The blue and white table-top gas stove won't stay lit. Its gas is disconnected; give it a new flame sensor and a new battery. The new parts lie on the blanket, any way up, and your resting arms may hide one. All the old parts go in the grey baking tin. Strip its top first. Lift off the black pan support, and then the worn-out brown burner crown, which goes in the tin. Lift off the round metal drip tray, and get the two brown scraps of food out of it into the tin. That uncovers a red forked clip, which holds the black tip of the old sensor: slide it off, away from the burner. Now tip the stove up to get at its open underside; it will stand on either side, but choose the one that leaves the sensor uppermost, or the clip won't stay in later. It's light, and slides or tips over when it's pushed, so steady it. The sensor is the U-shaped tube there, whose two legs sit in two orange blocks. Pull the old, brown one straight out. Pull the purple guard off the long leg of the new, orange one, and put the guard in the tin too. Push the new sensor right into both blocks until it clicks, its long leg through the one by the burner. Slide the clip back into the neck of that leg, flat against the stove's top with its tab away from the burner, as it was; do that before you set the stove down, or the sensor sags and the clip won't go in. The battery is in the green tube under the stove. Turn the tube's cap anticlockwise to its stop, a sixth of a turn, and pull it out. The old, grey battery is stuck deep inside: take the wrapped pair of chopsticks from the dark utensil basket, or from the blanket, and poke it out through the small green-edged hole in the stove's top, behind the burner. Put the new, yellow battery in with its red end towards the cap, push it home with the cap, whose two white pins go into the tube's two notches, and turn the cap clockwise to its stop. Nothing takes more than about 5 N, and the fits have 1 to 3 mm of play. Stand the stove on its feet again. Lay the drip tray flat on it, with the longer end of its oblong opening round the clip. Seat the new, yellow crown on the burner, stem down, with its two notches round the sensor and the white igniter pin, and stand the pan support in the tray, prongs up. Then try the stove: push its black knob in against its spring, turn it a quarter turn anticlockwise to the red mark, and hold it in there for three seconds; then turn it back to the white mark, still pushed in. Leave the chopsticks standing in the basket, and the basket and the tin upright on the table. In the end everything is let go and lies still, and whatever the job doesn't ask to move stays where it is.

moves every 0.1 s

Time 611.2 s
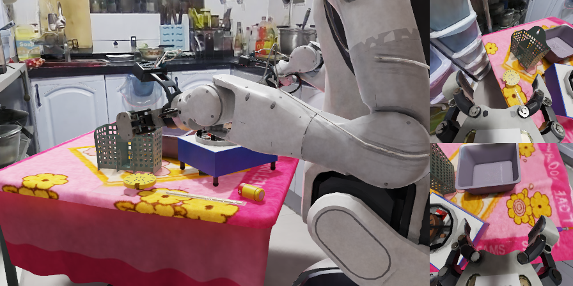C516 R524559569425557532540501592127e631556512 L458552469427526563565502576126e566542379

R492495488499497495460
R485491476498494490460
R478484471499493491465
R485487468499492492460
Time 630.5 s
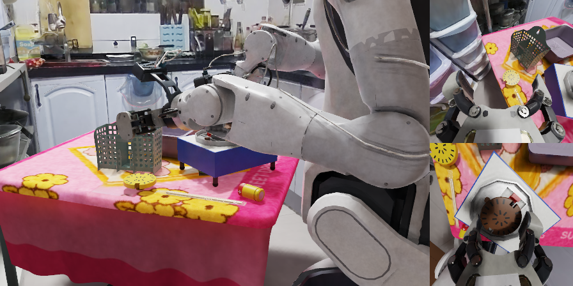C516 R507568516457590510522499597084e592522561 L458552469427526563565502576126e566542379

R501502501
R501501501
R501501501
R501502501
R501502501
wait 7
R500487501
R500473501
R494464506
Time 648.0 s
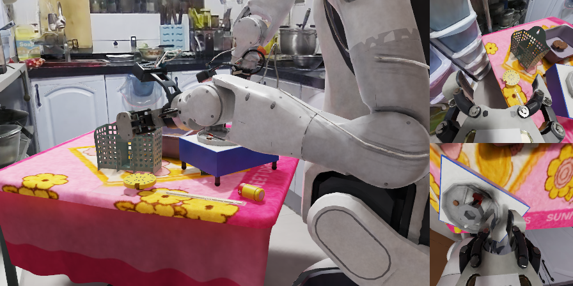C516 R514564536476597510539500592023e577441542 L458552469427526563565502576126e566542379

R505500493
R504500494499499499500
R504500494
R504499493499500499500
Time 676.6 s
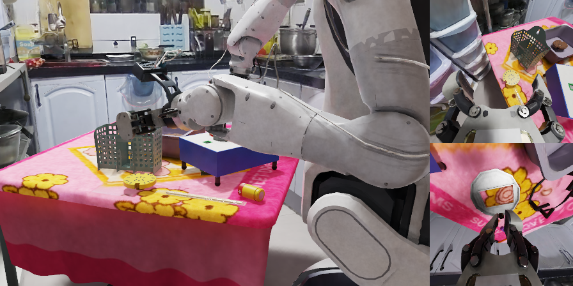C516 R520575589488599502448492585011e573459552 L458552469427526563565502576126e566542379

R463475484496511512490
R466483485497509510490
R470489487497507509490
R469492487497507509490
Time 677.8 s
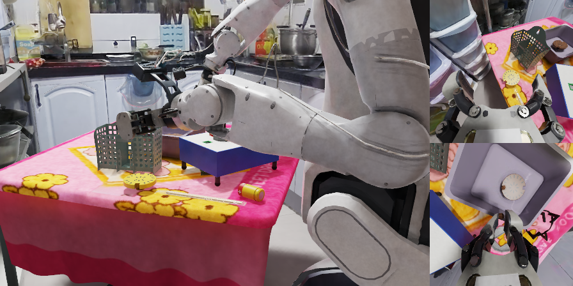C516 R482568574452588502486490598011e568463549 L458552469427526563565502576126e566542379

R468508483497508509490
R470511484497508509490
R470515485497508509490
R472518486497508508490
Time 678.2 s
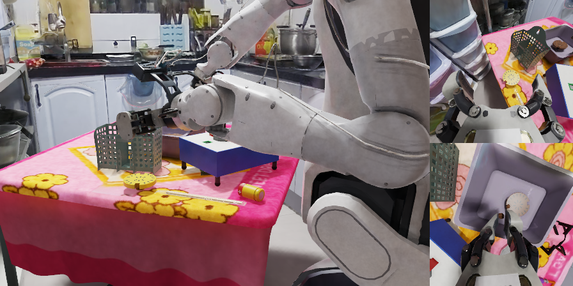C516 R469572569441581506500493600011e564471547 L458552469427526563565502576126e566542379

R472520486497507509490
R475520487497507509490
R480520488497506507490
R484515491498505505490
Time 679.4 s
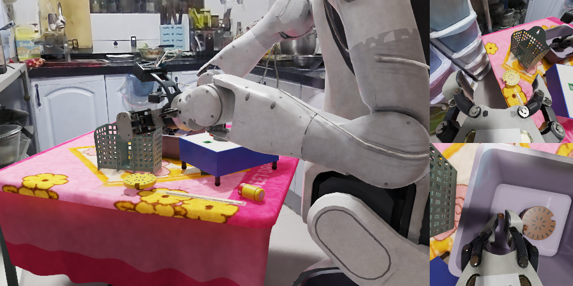C516 R457588563432572511513498599011e560492542 L458552469427526563565502576126e566542379

R498507499
R499504499
R500501499499500500517
R499500499500500501517
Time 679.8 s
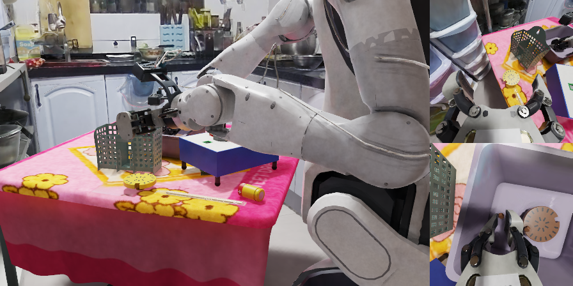C516 R457589563431572510513498599019e560494541 L458552469427526563565502576126e566542379

R499499500500501501513
hold
hold
hold
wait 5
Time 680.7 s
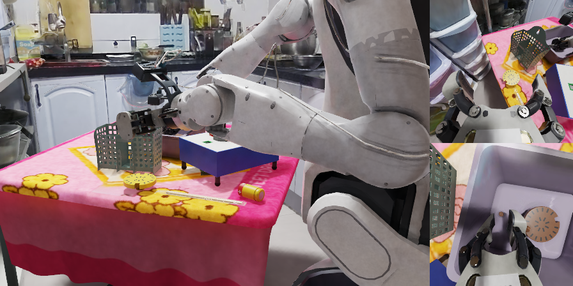C516 R457589563431572511514498599026e560492542 L458552469427526563565502576126e565542380

R503482501 L506487509494501494460
R506463501499499499500 L511473517488502489460
R513460503495498499500 L514469527490504492464
R523469503492498498500 L515483529491503493483
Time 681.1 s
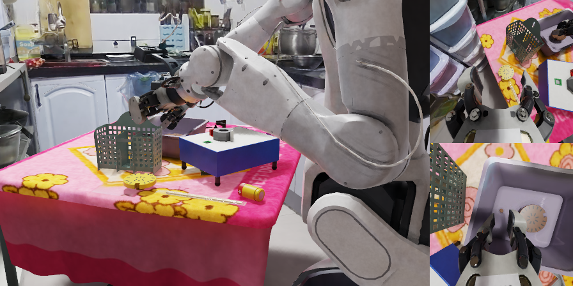C516 R461577563432573506512503599026e563480547 L463547475433547558567504574082e556544385

R527479503491499498500 L516494527492503492493
R527480503490498498500 L516493528494503493490
R530482503489498497500 L515495527493502493491
R532482505490498497500 L516497528492503492495
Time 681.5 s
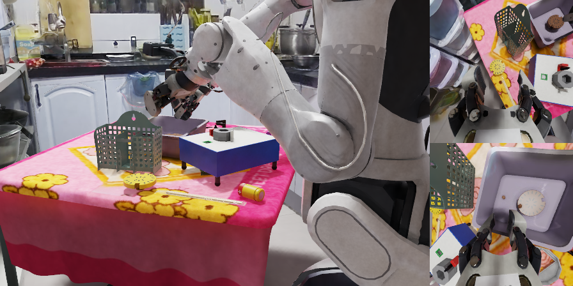C516 R473569564435575493509518598026e571469555 L470547485442561553570505571071e547546396

R521488504494499498500 L510497520495502495500
R522490505493499498500 L510497520495502495492
R530488503490498497500 L514500522492502492492
R534486508489498497500 L516497527492502492494
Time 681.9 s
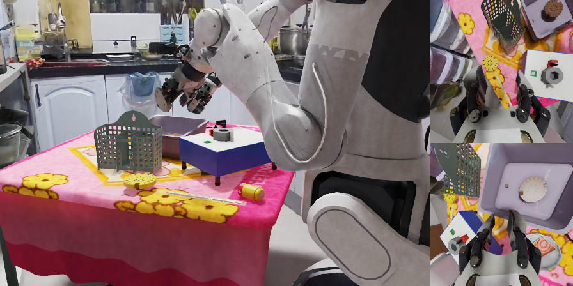C516 R484564565438576481508530595026e579464560 L476546494451571550573502569063e536542405

R522490505493499498500 L510497519496502496500
R523493505493499498500 L502505506488500497491e390423471
R530491503490498498500 L507504514487502495492e416423503
R535490508490499497500 L505496520489503498495
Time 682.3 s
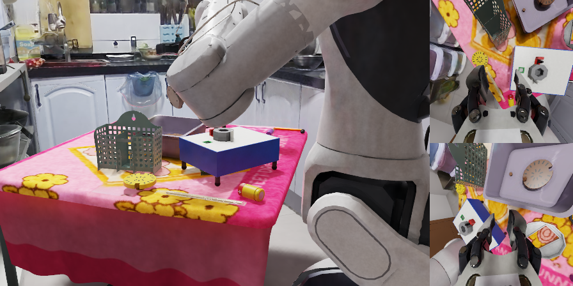C516 R495560567440574470506542590026e587461565 L482548501460581542574502567055e500519400

R523493505494499498500 L504497515494502498500
R523493504493499498500 L506501515494501497491
R531492503490498497500 L512506519491501493491e483467531
R535491508489498497500 L512504523490502493495
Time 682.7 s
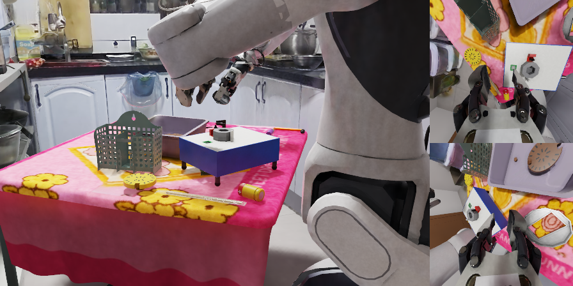C516 R506557568444571458506554584026e595460569 L487549508469589533576503565047e492507411

R523494505493499498500 L503501516494501497500
R508499505 L508507517493502495495
L515514522490502491495e501482538
L511511520491502493500
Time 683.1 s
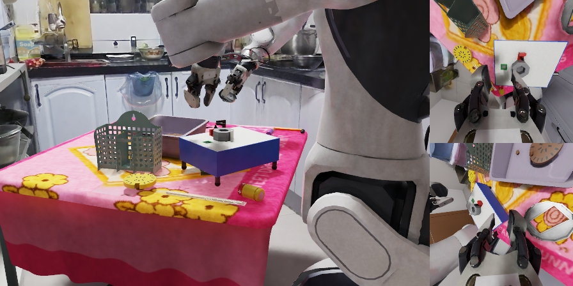C516 R510555569445570455506557582026e598461570 L492553516479595523578502562043e492500425

L507513519491501494495
L511518519490501491500
L511517519491502492500
L504509510495500497500
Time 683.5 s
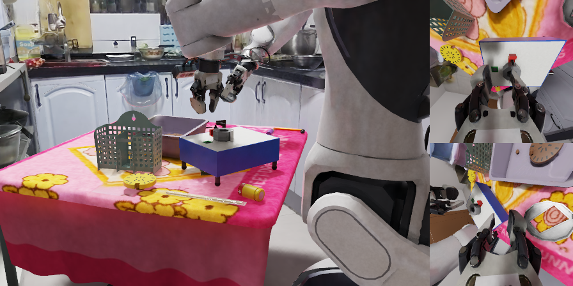C516 R510556569445570455506557582026e598461570 L496559523490599512580501560039e496497438

L504507507496500497495e504488516
L506508508495501496495e506486518
L501508509496501498500
L502507508497500498500
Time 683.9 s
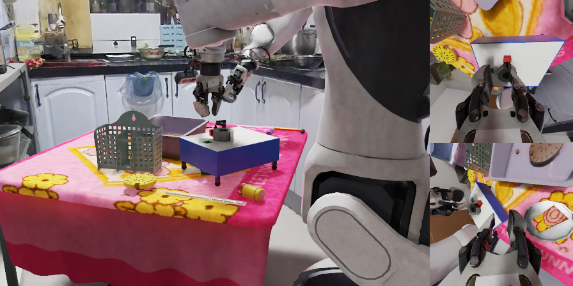C516 R510556569445570455506557582026e598461570 L499562526495600506581500559035e499494444

L502506506497500498500
L504505505497500498500e505488513
L503504504498500498500e504485512
L496503504498501501500
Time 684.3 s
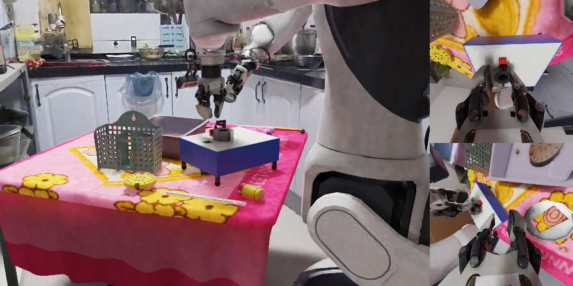C516 R510556569445570455506557582026e598461570 L500564528499600503581499558035e501491449

L499504504497501499500
L502503504
L501501502e502492505
Le499492502
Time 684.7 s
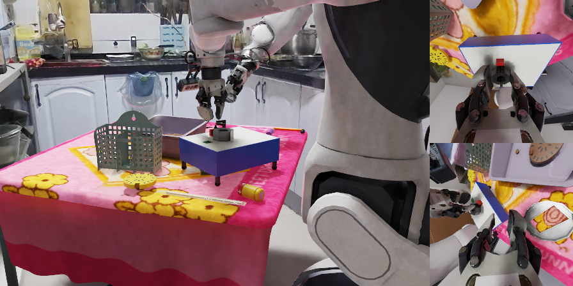C516 R510556569445570455506557582026e598461570 L501566529501600501581499558035e503489452

L496499500
hold
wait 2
L500507500
L500513500
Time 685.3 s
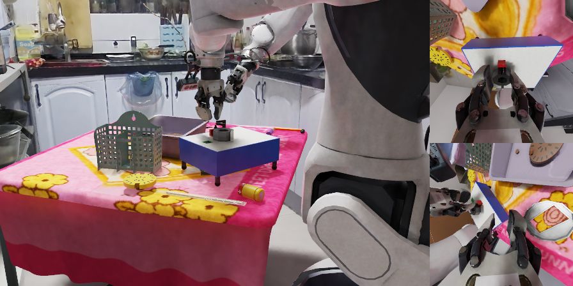C516 R510556569445570455506557582026e598461570 L500567529499600501581500558035e504489452

L501515499499499499500
L501509500
L501507500e501495502
L501508500e500494502
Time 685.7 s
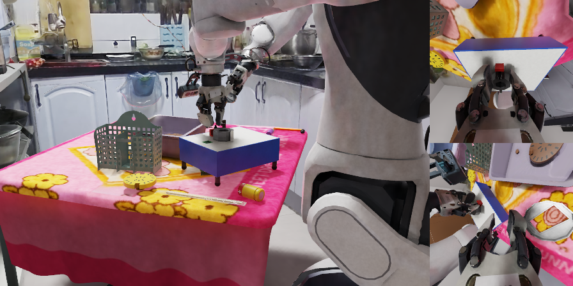C516 R510556569445570455506557582026e598461570 L501571529501600501581499559035e505490453

L496507499
L499507499
L501508499
L501508499
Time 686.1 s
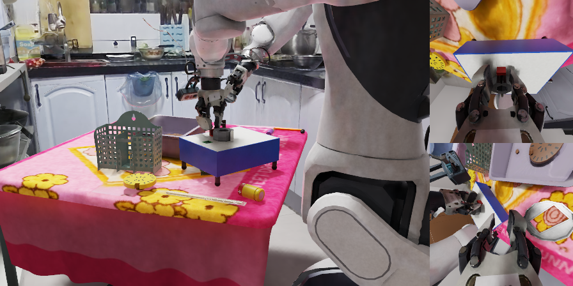C516 R510556569445570455506557582026e598461570 L501573529500600500581500559035e505490454

L501505500500500500466
L501503500500500500466
L501502500500500500479e500496501
L501501499500500500481e500496501
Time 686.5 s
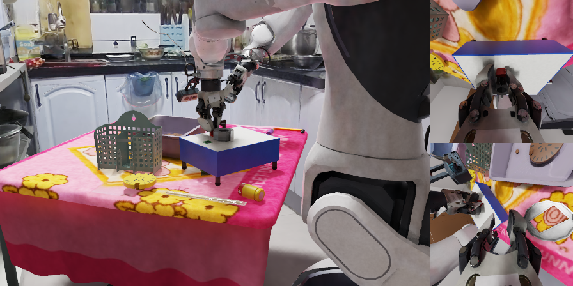C516 R510556569445570455506557582026e598461570 L501574529500600501581499559020e505490454

L501501499500500500481
L501501499500500500481
L501501499
L501501499
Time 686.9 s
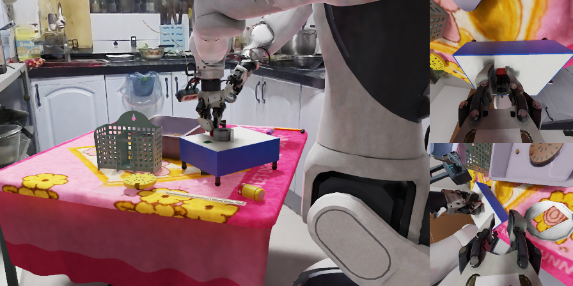C516 R510556569445570455506557582026e598461570 L501574529500600501581500559020e506489454

L501501499
L501501499
L501501499
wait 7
L497501504
L494501508
L491501512
L490501513
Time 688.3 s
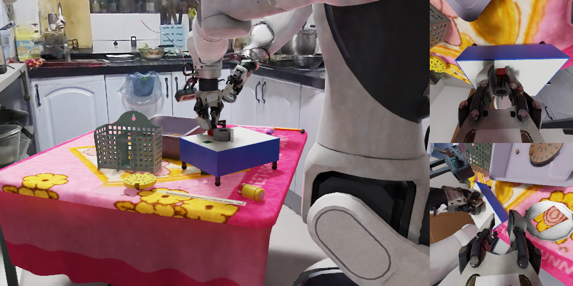C516 R510556569445570455506557582026e598461570 L499574532501600501581499559019e509489457

L493493508
L495486502
L494472497500499500490
L491462493500498499490
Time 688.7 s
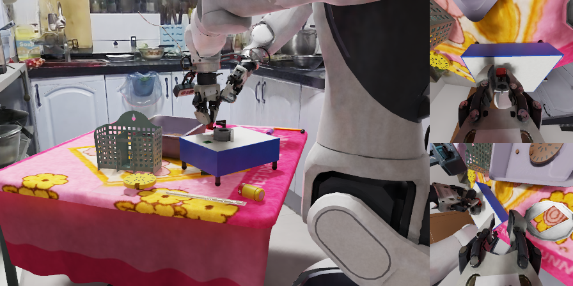C516 R510556569445570455506557582026e598461570 L498568531502600499580499560019e508487457

L485468485500496499490
L482478477500494499490e476478477
L482483473499494498490e477479475
L479489470499493501490
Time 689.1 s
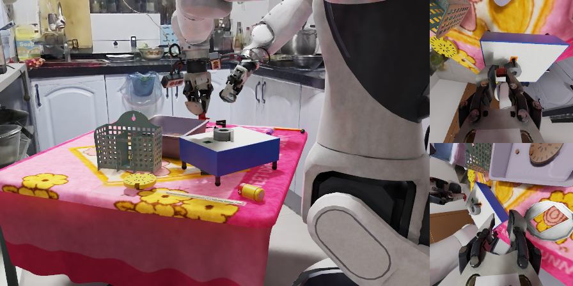C516 R510556569445570455506557582026e598461570 L492560521505600498574497567019e499480448

L483495469500491501490
L485499469500491501490
L486503471500491501490
L487508471501490501490e486495470
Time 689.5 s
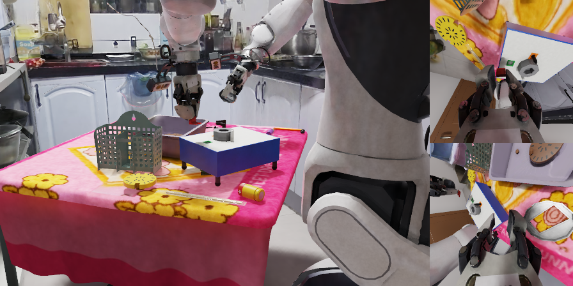C516 R510556569445570455506557582026e598461570 L487562508506600498564498577019e491479435

L488510472501490501490e489495472
L486515474500490503490
L489521479501490503490
L494524481501491502490
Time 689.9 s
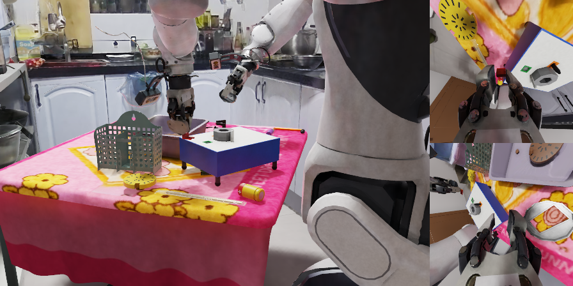C516 R510556569445570455506557582026e598461570 L482569498503600499552500586019e488481425

L495526484501490502490
L494528487501490502490
L495531486501490501490
L496518492501494501490
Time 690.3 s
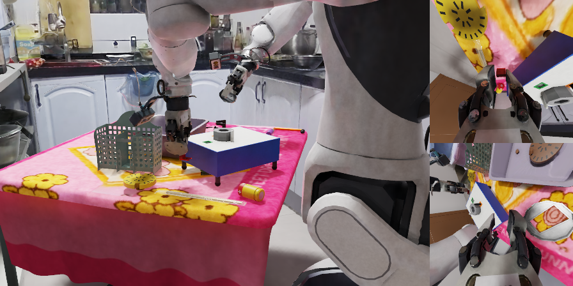C516 R510556569445570455506557582026e598461570 L480581491501600500540500592019e488490419

L497518494501495501490
L495521497501494502490
L496524493500494501490e502510498
L495516496501496501490e501504500
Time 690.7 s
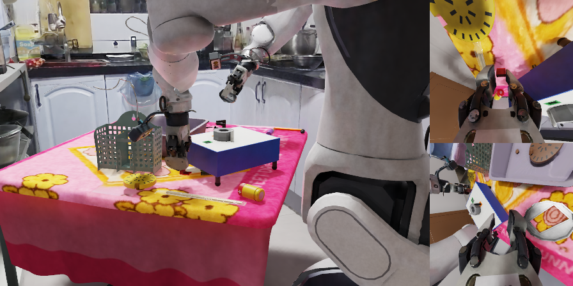C516 R510556569445570455506557582026e598461570 L480590489500600500533500595019e488495417

L495512499
L496511501
L497510501
L496508502
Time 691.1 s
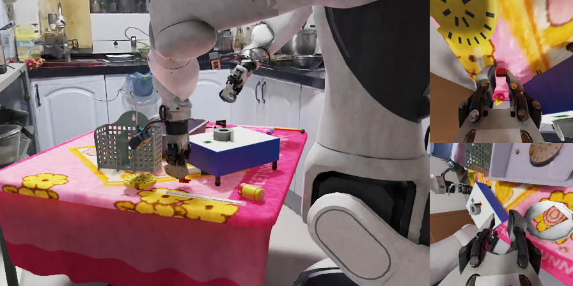C516 R510556569445570455506557582026e598461570 L480595488500600501532500595019e489497418

L496506502
L497505502
L496506502e500496507
L496506503e500495508
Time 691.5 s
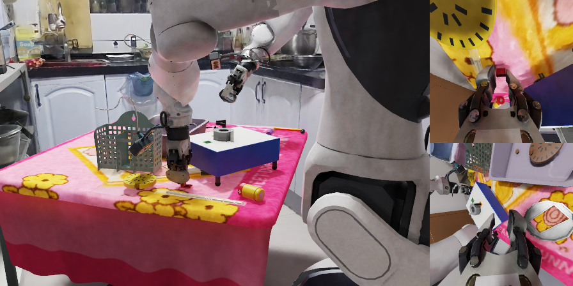C516 R510556569445570455506557582026e598461570 L480598488501600501532499595019e490497419

L493502502
L494499502500500502515
L494499502500500502515
L495498502500500501513
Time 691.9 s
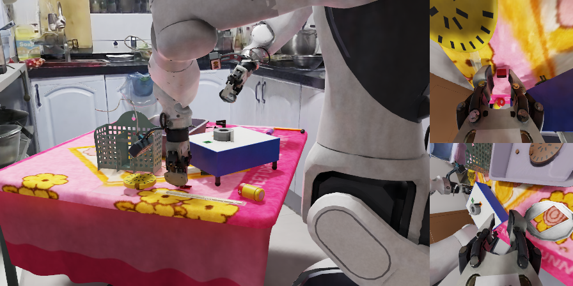C516 R510556569445570455506557582026e598461570 L480599488500600500532500595032e490497420

L496497503
L496497503
L496497504
L496497504
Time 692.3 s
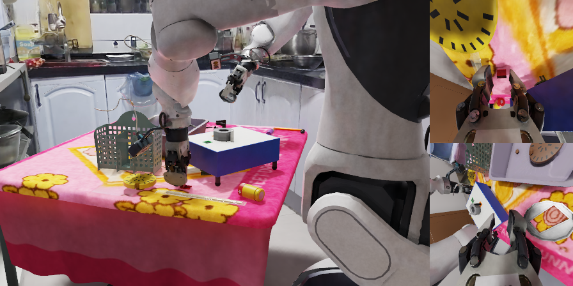C516 R510556569445570455506557582026e598461570 L480599488500600500532500595034e490497420

L497498502
L497498502
L497498502
L497498502
L497498502
L498498502
L499499501
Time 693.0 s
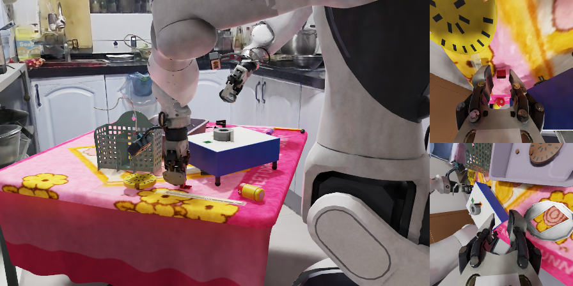C516 R510556569445570455506557582026e598461570 L479598488500600500532500595034e489496420

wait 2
L499480501
L499460502
L502449509501505500509
L507448513501511500509
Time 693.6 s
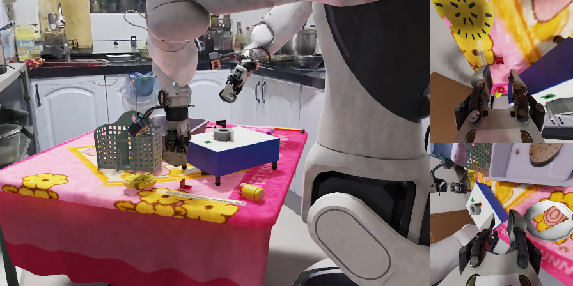C516 R510556569445570455506557582026e598461570 L481583490501600500536500593039e487487419

L512449518501515500517
L515450522501517499513
L524459529501518499524
L528467533501518500518
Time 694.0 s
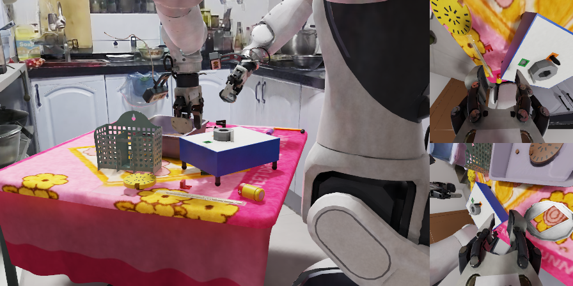C516 R510556569445570455506557582026e598461570 L489565500503600501558498581064e488475426

L530485530501516501513
L526498526501512502505
L524504522500510502500e511496525
L515503514500507501500e508495518
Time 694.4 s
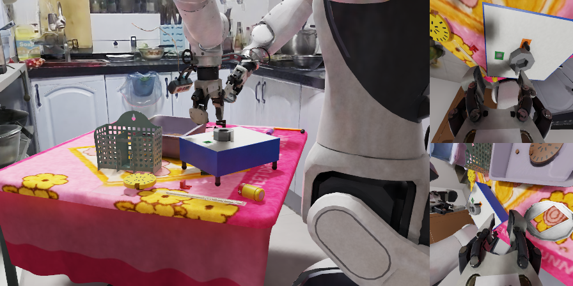C516 R510556569445570455506557582026e598461570 L500564510502600501571498570072e492472436

L511502511500506502500
L510503512501505502500
L513504512501505501500
L510504509500504501500
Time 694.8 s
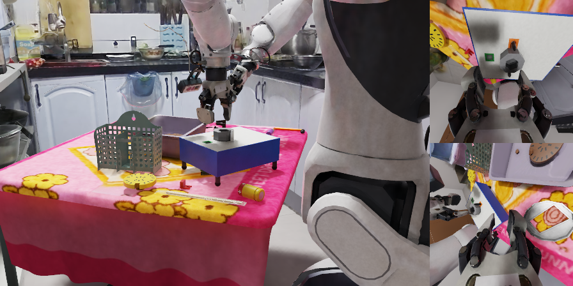C516 R510556569445570455506557582026e598461570 L505565514499600502576499565072e494472441

L509503508500503501500
L507503506500503500500
L505503505
L505503504500502500500e505495507
